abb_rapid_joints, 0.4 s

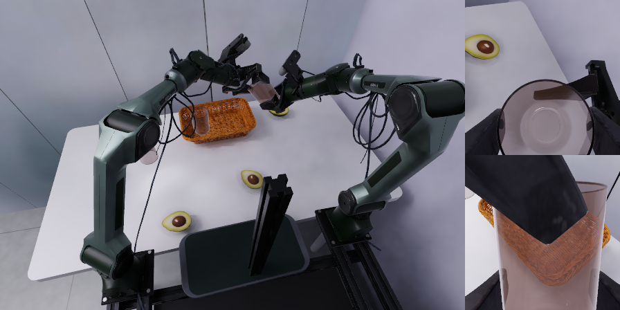R joints -1 88 -54 66 42 -98, 381 -180 229, 53 60 -60, 76 -64 4, 64. L joints -34 125 -116 -51 47 11, 406 -146 272, 16 -85 -50, -46 -52 72, 68. Camera -202 70 727, 60 -13 -79, -22 -98 0
T_ROB_R: MoveAbsJ [-1.0,88.1,-54.0,66.4,41.7,-98.3], vmax, fine, tool0;
T_ROB_R: g_MoveTo 64.5;
T_ROB_L: MoveAbsJ [-34.1,125.4,-116.0,-51.0,47.0,10.8], vmax, fine, tool0;
T_ROB_L: g_MoveTo 67.9;

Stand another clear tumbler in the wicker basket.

T_ROB_R: g_MoveTo 91.4;
T_ROB_L: MoveAbsJ [-34.3,125.2,-115.9,-50.8,46.9,10.6], vmax, fine, tool0;
T_ROB_L: g_MoveTo 62.4;
